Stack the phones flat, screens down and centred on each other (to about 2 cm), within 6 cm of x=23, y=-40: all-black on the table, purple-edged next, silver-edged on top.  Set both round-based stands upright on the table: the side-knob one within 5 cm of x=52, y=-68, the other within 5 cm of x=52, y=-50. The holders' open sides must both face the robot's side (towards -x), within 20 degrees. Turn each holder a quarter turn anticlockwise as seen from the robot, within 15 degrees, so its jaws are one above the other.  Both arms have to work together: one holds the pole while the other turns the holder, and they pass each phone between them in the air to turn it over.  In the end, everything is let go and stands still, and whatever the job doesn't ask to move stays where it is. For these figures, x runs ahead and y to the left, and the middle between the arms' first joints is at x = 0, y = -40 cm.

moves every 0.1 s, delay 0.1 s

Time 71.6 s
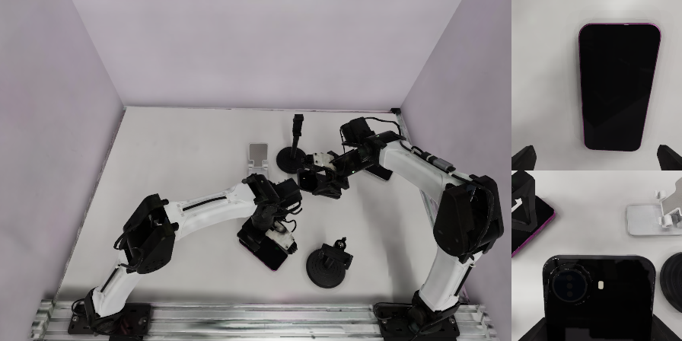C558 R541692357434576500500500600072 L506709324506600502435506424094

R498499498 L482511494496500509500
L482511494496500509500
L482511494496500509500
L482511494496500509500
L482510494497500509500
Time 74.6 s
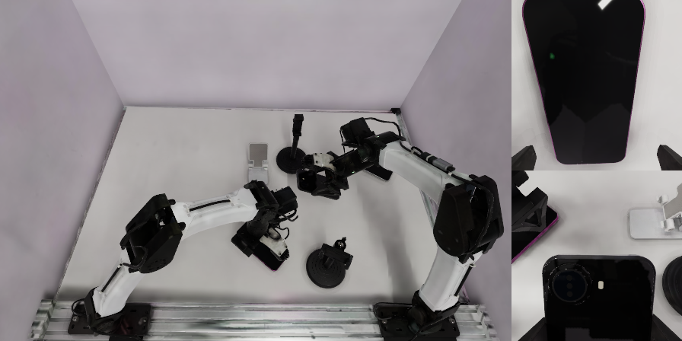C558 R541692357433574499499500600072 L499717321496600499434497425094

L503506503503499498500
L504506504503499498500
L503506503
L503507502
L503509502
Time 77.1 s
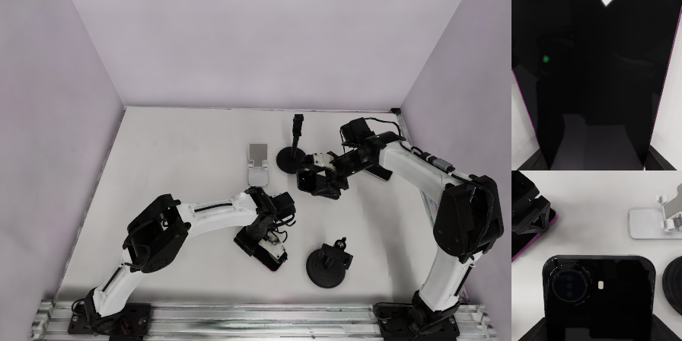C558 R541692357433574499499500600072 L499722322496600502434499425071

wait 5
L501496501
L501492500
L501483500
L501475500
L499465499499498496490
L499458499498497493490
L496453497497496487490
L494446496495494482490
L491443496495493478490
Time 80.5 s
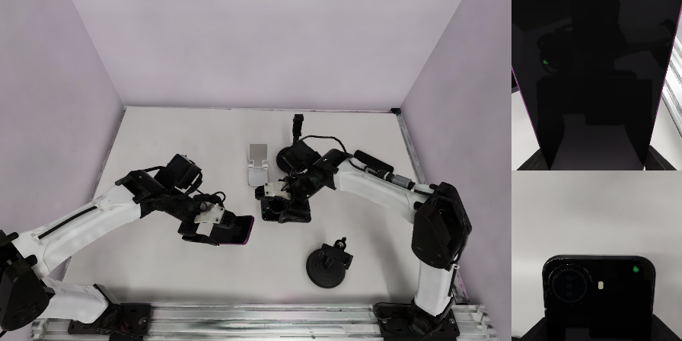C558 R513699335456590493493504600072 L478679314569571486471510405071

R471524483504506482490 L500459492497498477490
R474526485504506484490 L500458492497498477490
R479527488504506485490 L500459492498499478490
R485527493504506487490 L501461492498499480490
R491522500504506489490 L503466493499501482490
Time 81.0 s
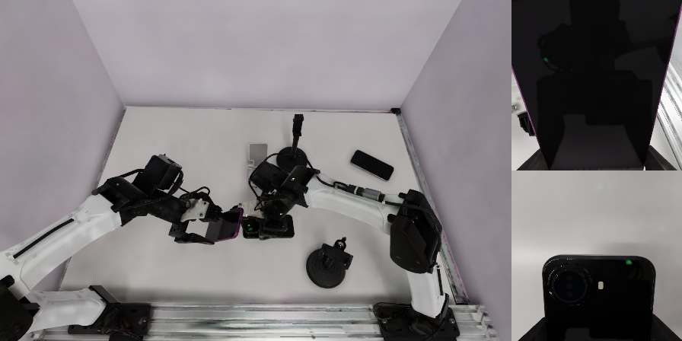C558 R502705325468595495494503600072 L475672312580559489479510403071

R495522504505505491490 L503469494499501484490
R498521505504504493490 L504472495500502486490
R498522506504503494490 L503474495500502487490
R497523505504503495490 L503475495501502488490
R497525504504502495490 L503476495501502488490
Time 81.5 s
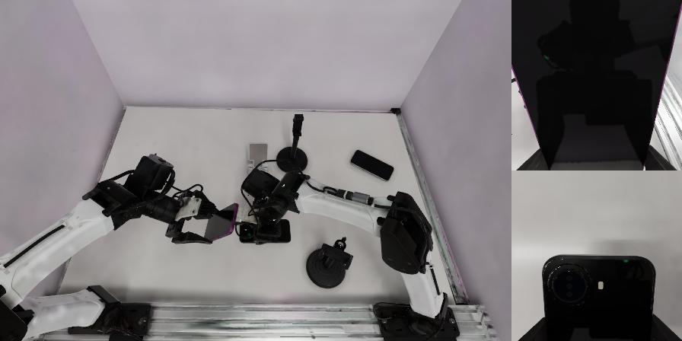C558 R501708325471596497497503600072 L475670312583554489482509402071

R497524504504502495490 L503477495502502489490
R499526503504502494490 L504477496502503489490
R501528504503502494490 L504478496502503490490
R502529504503501494490 L504479496502503490490
R502527504503501494490 L504479497502503491490
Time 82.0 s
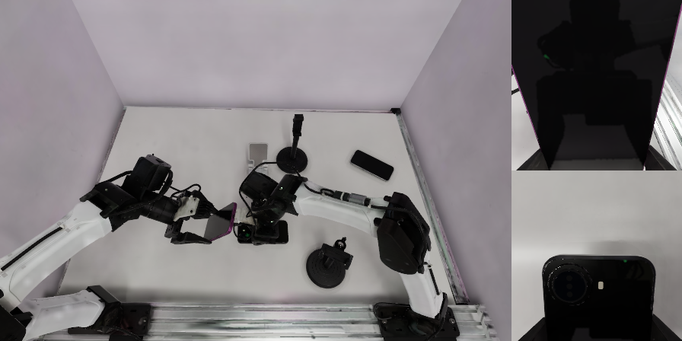C558 R500710325470595498498502600072 L475669311584553489482508402071

R502523504503501494490 L504479497502503491490
R502521504503501494490 L504479497502503491490
R502519504503501494490 L504479497502503491490
R502519504503501494490 L504479497503503491490
R502519504503501494490 L504481497503502491490
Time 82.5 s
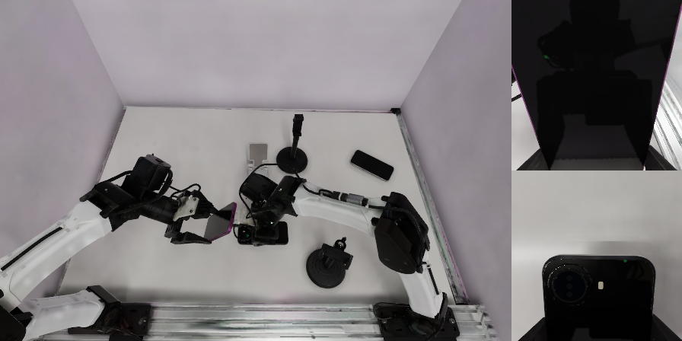C558 R500711325471596497498502600072 L475668311585551488482508402071

R502519504503501494490 L503483497503502493490
R502519504503501494490 L503487498502501495490
R501516503503501495490 L502491498501501496490
R500509503503501497490 L502492499501501496490
R498500503 L502492498501501496490
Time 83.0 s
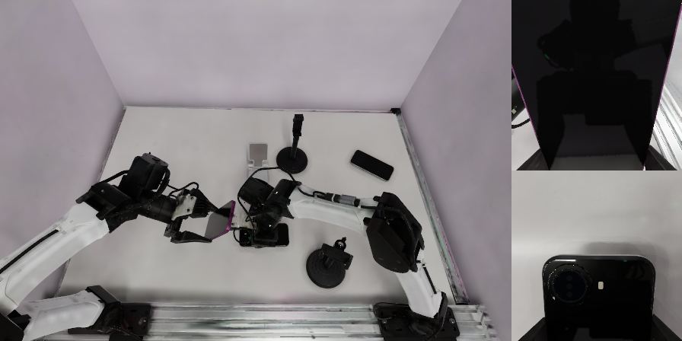C558 R501717325476597499498501600072 L475666311587549489482511402071

R498496503 L502493498501501497490
R498496503 L502493498501501497490
R498496502 L501493498501501497490
R498496502 L501493498501501497490
R498496501 L501493498501501497490
R498496501 L501493498501501497490
R498496501 L501493498501501497490
R498496502 L501493498501501497490
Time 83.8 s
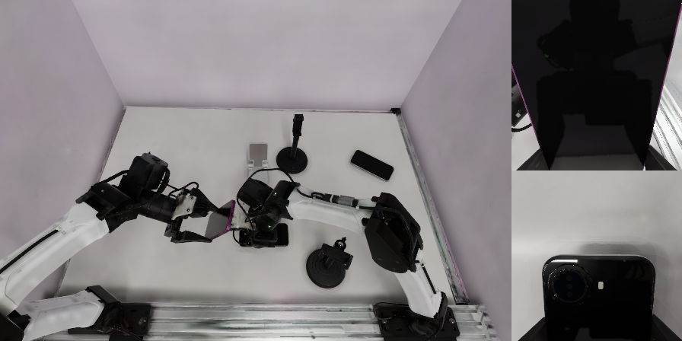C558 R500717325476597500499500600072 L475665311587548489481511402071

R498496502 L501495499
R498496501 L501497499
R498496501 L501500500
R498496501
R498496501
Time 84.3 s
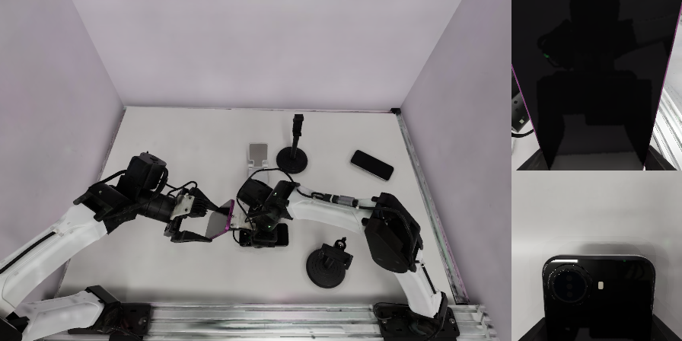C558 R500717325476597500499500600072 L476663311588546489481513403071

R498496502
R498499502 L500502500
R498502502 L500502500
R498505503 L500502500
R498508503 L500502500
R499509502 L500502500
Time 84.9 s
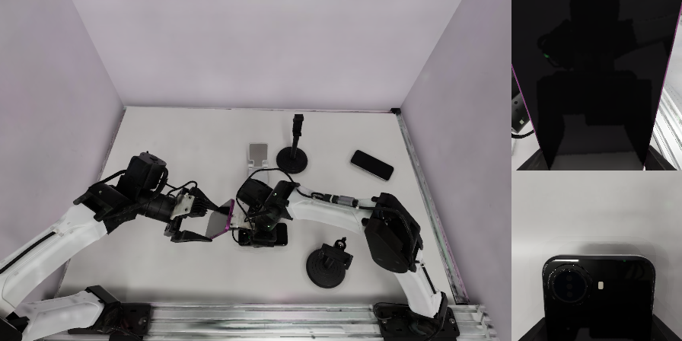C558 R499717326475597501499499600072 L476663311588546489481513403071

R501513501 L500502500
R502514500 L500502500
R502513500
R503514499
R504514499
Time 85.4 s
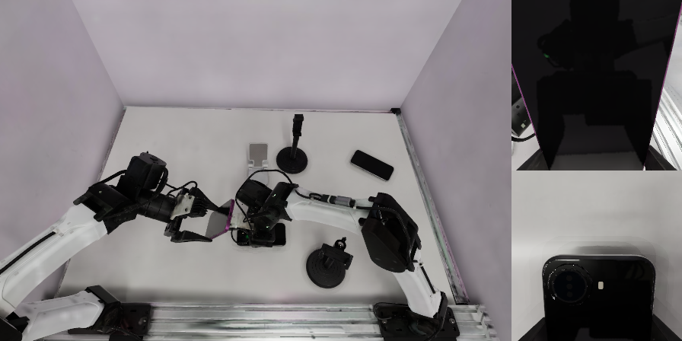C558 R498719327474597502499498600072 L476663311588546489481513403071

R504514499
R504513499
R504513499
R505513499
R505514498
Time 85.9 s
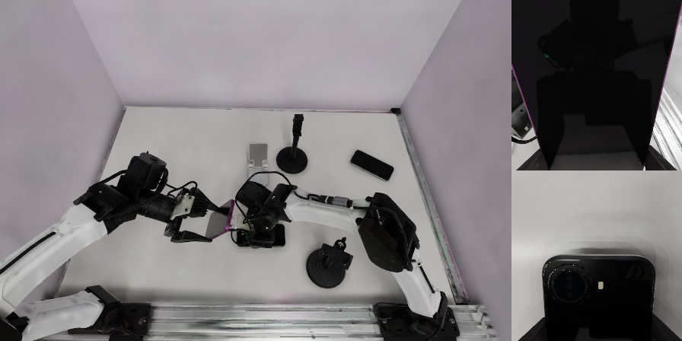C558 R498721327474597502499498600072 L476663311588546489481512403071

R504514499
R504513499
R504513499
R504513498
R500500500500500500490
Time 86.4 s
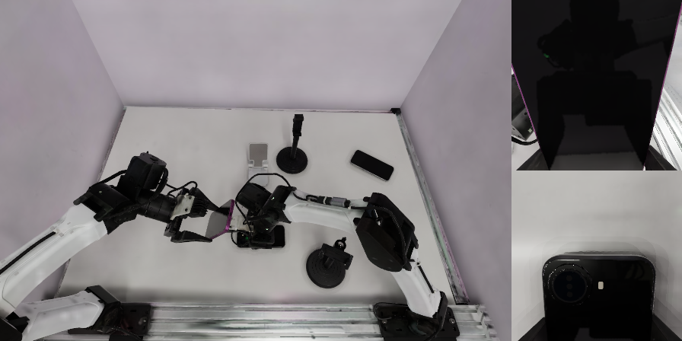C558 R498722327474597502499498600072 L476663311588546489481512403071

hold
hold
hold
hold
R500499500
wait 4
R500499500500500500524
R500499500500500500524
R500500500500500500522
hold
hold
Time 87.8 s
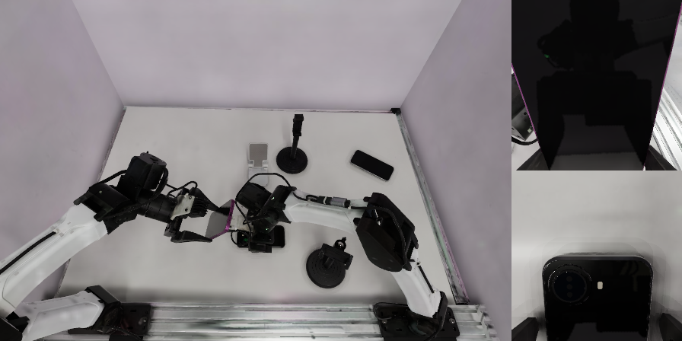C558 R498722327474597502499498600094 L476664311588546489481512403071

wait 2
R501495499
R501491500
R501479500
R501467500500500501500
R500458501500500505500
R501453501500501510500
R500450502499501517500
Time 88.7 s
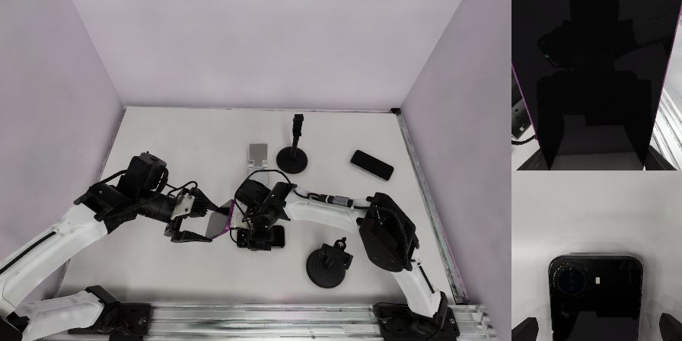C558 R497717327472596502499497600094 L476664311588546489481512403071

R500451503499501523500
R501457505498501527500
R499461508499501529500
R495460508499500531500 L504498503499500498490
R493457507500500533500 L507496505499499497490
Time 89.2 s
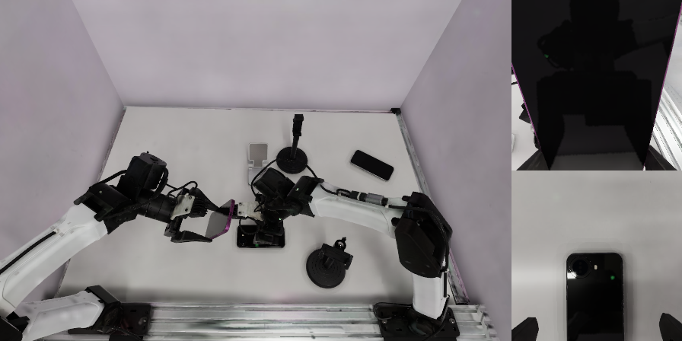C558 R500703328450586502502499600094 L476664311588546489481512403071

R493453506501499534500 L517489511498498493490
R495450507502499535500 L524482516497497489490
R497447507502498535500 L532474520496496485490
R499446507502498535500 L537468521495496483490
R504445505502497535500 L539462520495495481490
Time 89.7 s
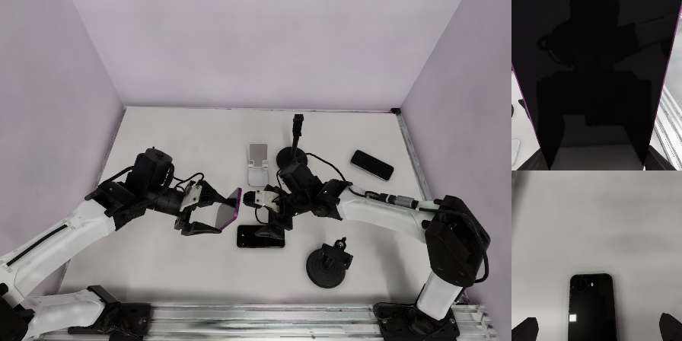C558 R501692330424565502504501600094 L483661317592538492488509401071

R507444503503497535500 L539458520495495479490
R513442500503497535500 L540454519496494478490
R516439498504497535500 L540453520496493478490
R520437497505497534500 L540455519496493479490
R522435496506497533500 L539456520497492480490
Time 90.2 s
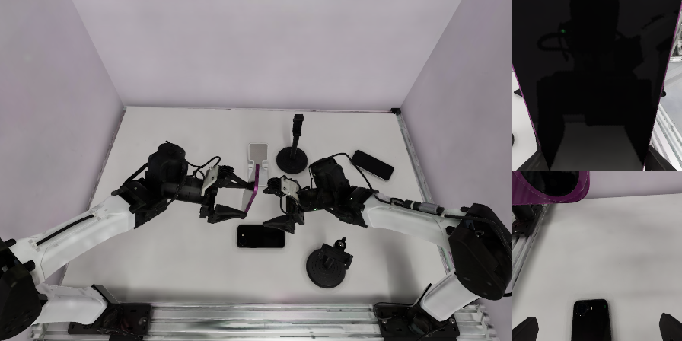C558 R507678331406535504505504600094 L497654323598519494494500400071

R517445495506496526500 L529459518500492483490
R518446494505496525500 L522457516502492484490
R520447493505497524500 L517455514504493485490
R522453493504497522500 L515456512506494486490
R523449494504498522500 L511462510506495488490
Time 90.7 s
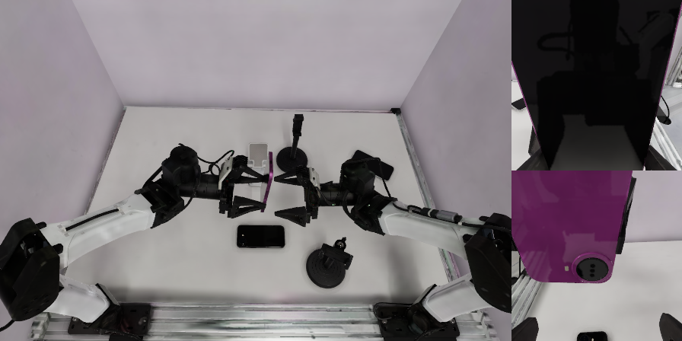C558 R514662331400508504504504600094 L505650327600509497498493400071

R522445493505497522500 L507467508506495491490
R523446492504498521500 L504469507506496492490
R520447492504497519500 L504471507507496493490
R516452491503498517500 L504471506507496493490
R513459492503498514500 L504471506507496493490
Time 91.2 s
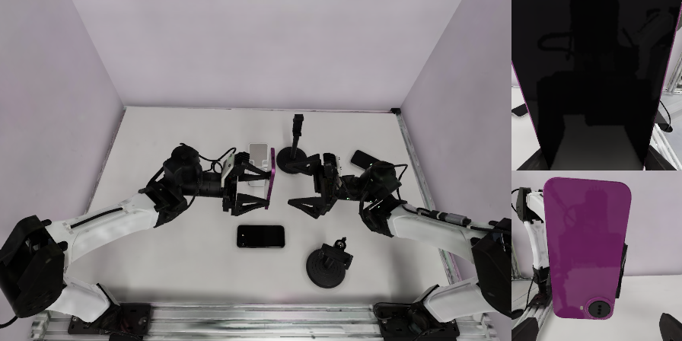C558 R519645330401485501501503600094 L506649327600507497498493400071

R510468494502499511500 L504472506507496493490
R505474496503499508500 L504472506507496493490
R500477498503500506500 L504472506507496493490
R497479499503501505500 L504472506506496493490
R496479501503501505500 L504472506506496493490
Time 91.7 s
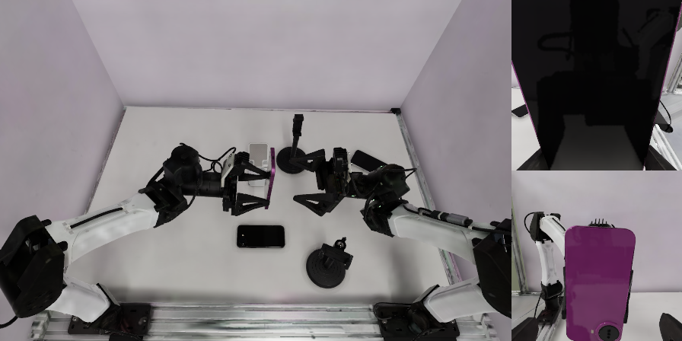C558 R520639329402478499498503600094 L507648327600506498498494400071

R495482501503501504500 L503475505506497494490
R494484502502502504500 L502480505505497495490
R493487504502503503500 L502482504504497496490
R493490505501503502500 L502483504504497496490
R495493506500503501500 L502483504504497496490
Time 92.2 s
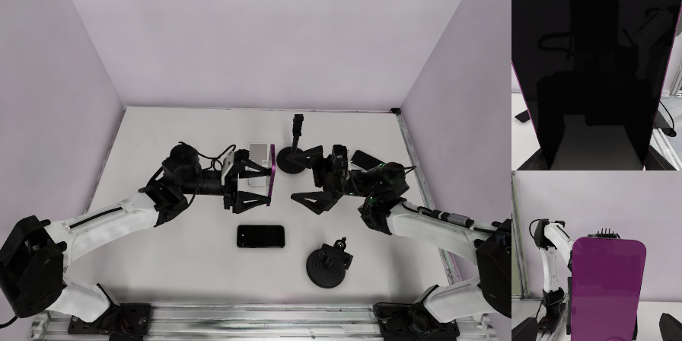C558 R517634327403475497496501600094 L507647328600504499499495400071

R497496508500504501500 L502483504504497496490
R498499508499504500500 L502483504504498496490
R499499507500503500500 L502483504504498496490
R499499507500503500500 L502483504504498496490
R499498507500503501500 L502483504504498496490
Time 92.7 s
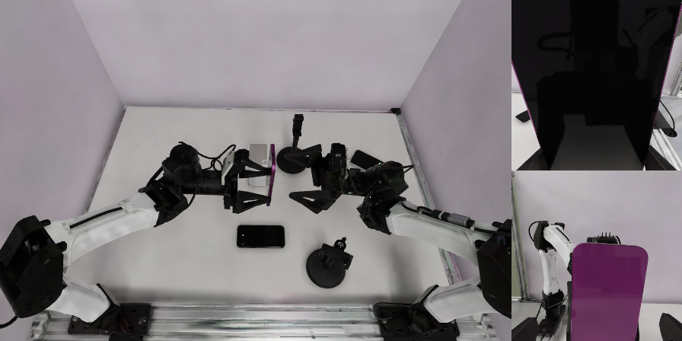C558 R517634327403475497497501600094 L507646328600504499499495400071

R499498507500503501500 L502483504504498496490
R499498506501503501500 L501485503504498496490
R499498506501503501500 L501490502503498497490
R499498506501503501500 L500496501
R499498506501503501500
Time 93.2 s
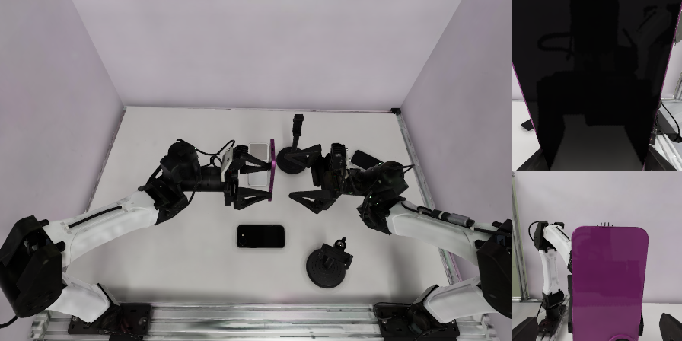C558 R517634327403475497497501600094 L507642329600501500500499400071

R499498506501503501500
R499498506501503501500
R499498506500503501500
R499498507500503501500
R499498506
R499499505
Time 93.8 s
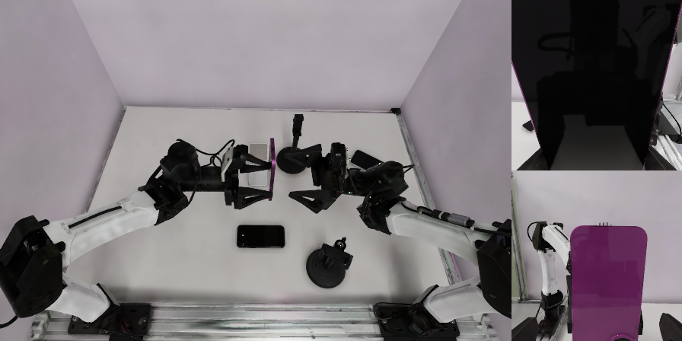C558 R517633328403475498498502600094 L507642329600501501501499400071

R499499505
R499499505
R499499505
R499499505
R499499505
R499500504
R500501503
hold
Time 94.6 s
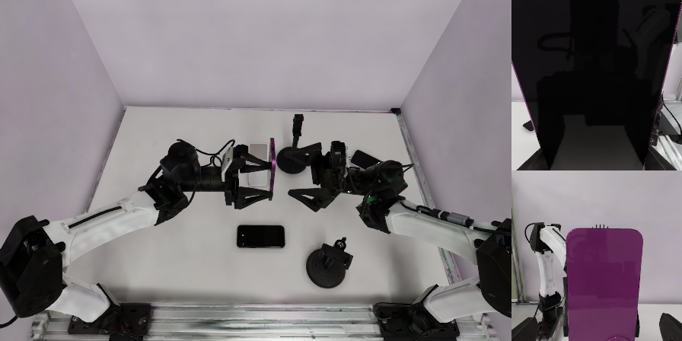C558 R517633329403474500499502600094 L508642329600501501501499400071

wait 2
R497498501
R494496502500500499500
R488493502499500499500
R484492502
R484495502497500498500
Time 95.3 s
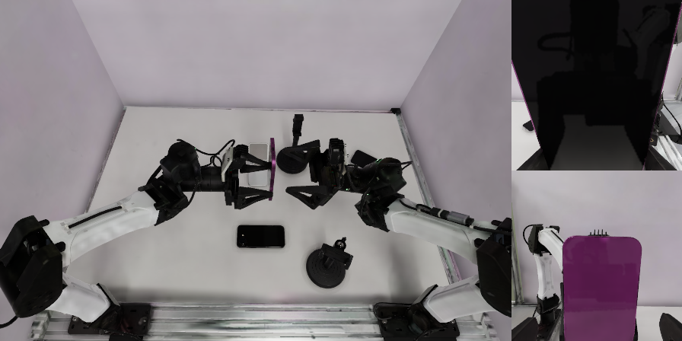C558 R514630329404474499499501600094 L508642329600501501501499400071

R485499503496501498500
R488502504497501498500
R489502503497501498500
R489501502
R491500501
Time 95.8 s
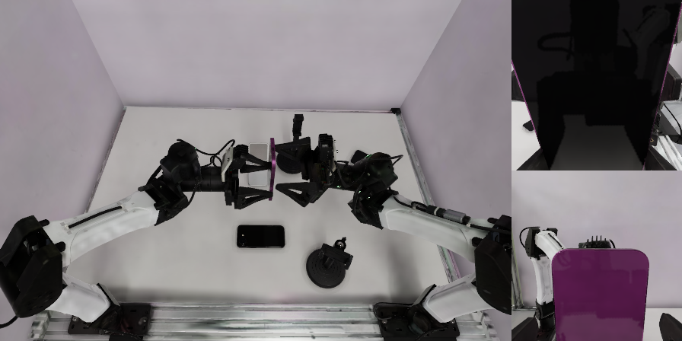C558 R509629329403475500499504600094 L508642329600501501501499400071

R492500501
R492501501
R494501501
R496501500
hold
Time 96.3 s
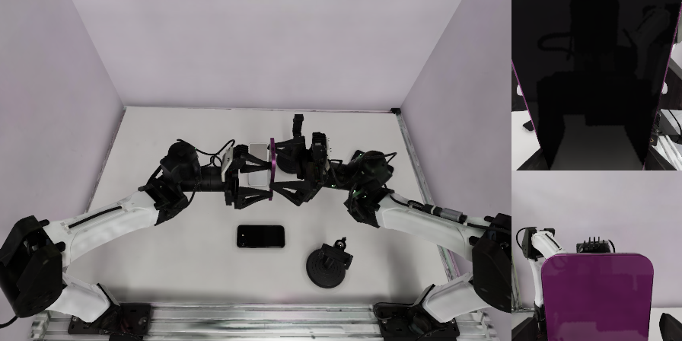C558 R507629330403475501500504600094 L508642329600501501501499400071

hold
hold
R499500499500499500460
R499500499500499500460
R499500499500499500460
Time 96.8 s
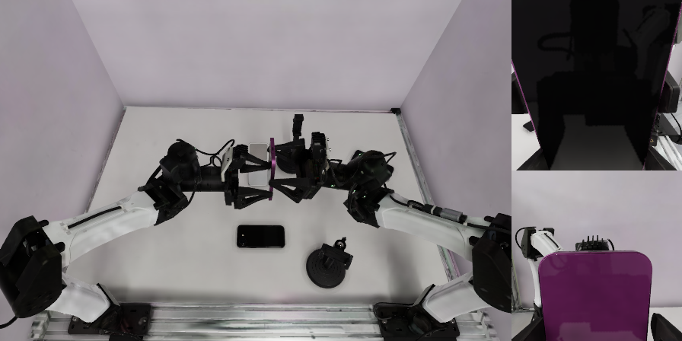C558 R507629330403475501500504600071 L507642329600500501501499400071

R499501500500500500460
R499501500500500500460
R499501500500500500460
hold
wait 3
L500501500499500501525
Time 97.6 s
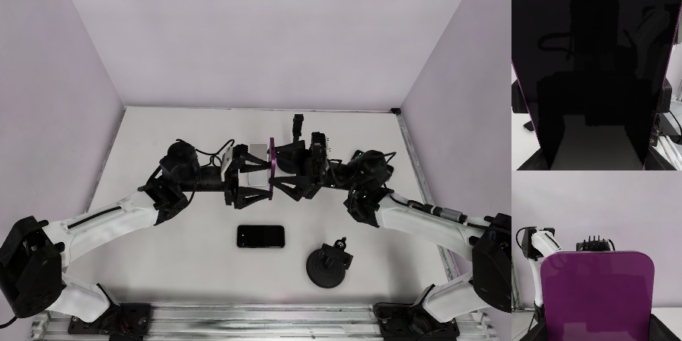C558 R507629330403475501500504600071 L507642329600500501501499400071

L500501500499500501525
L500501500499500501520
R503494499 L501504501
R505489498503500502490 L502507502498500502500
R505489497503500502490 L502508502498500502500
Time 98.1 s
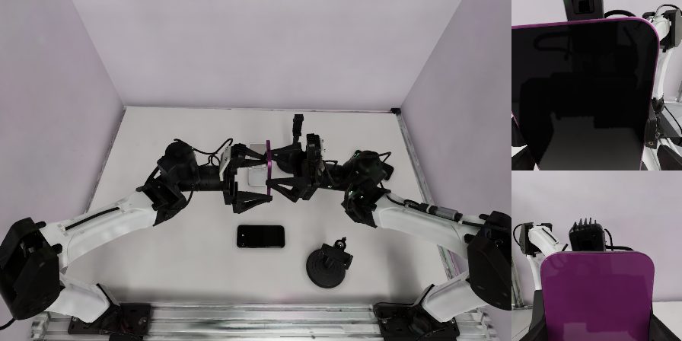C558 R505632330402478501500507600071 L507640328600499501501501400094

R505489497503500502490 L502508502498500502500
R505489497503500502490 L497508502498500502500
R505489497503500503490 L492509502497500503500
R505489497503500503490 L481507505497500503500
R505488497503500503490 L471505508497500503500
R505492497503500500490 L466498518497500503500
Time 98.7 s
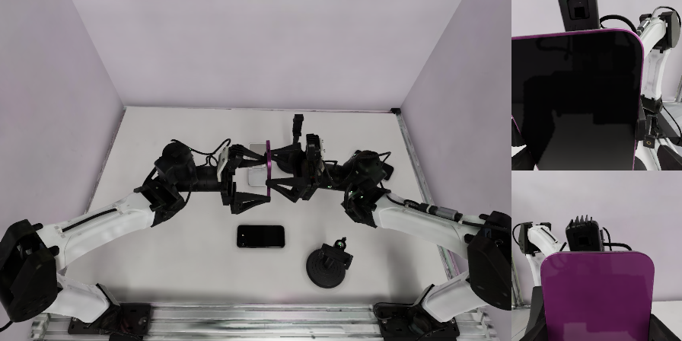C558 R505632330402478501500507600071 L504638328600497501501503400094

R505496497503501498490 L467494525496500504500
R506497497503501497490 L477499522494501505500
R507505496503501493490 L482493524494502505500
R509511495504501489490 L483487526494503504500
R510509494504501489490 L486490526494503504500
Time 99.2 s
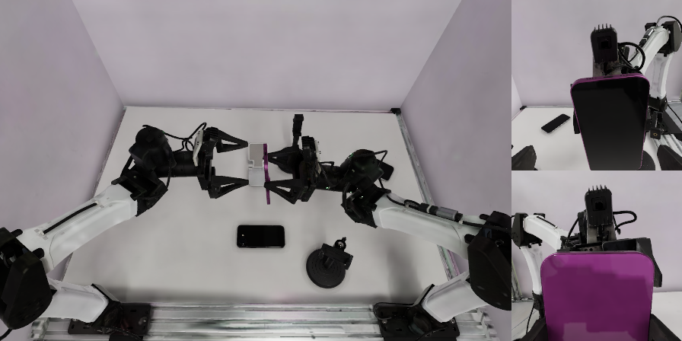C558 R504637331401487503502507600071 L493631336600496502503506400094

R510517493504500485490 L488498526492502505500
R509525492503499481490 L493509522490502506500
R507533493503499476490 L497514518489502506500
R505535494503498474490 L498514515490501505500
R502534494504498474490 L500515512491501505500
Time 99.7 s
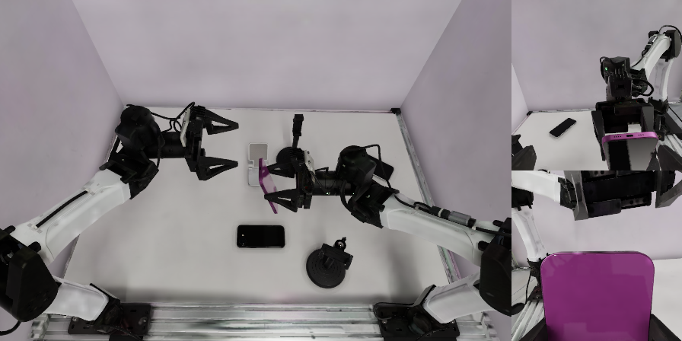C558 R505650331401513504505506600071 L489626341600496501501507400094

R500535494504497474490 L501515511491500504500
R498540492503496473490 L501515512491500504500
R497546493501496472490 L501514513492499504500
R499550494499497471490 L501514513492499504500
R501549494499497471490 L501514513492499504500
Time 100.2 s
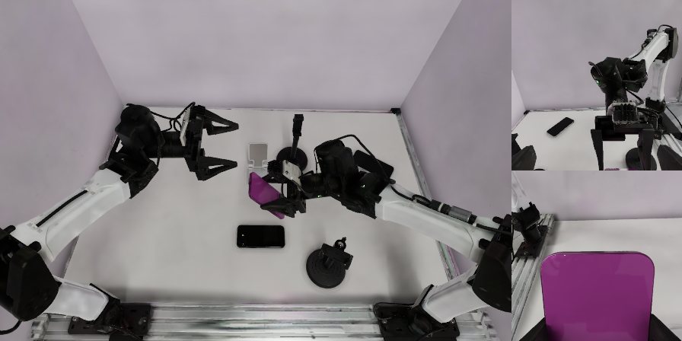C558 R503665330411545505505500600071 L489626340600497500500506400094

R503544493499497472490 L501514513492499504500
R505541493499497473490 L501514513492499504500
R506539493499497473490 L501514513492499504500
R507539493498498473490 L501514513492499504500
R507538493498498473490 L501514511493499504500
